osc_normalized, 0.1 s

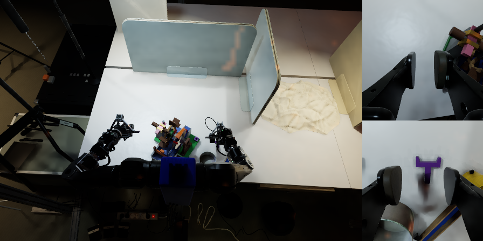R 345 -230 57, 26 1 -97, 3 -100 -1, 53. L 320 271 238, 67 -19 -71, -9 -98 17, 24. Camera -200 -13 1278, 48 1 -88, 4 -100 1

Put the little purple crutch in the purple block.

[-0.002, 0.002, -0.001, -0.003, 0.007, 0.005, -0.29, 0.000, 0.000, 0.000, 0.000, 0.000, 0.000, 0.43]
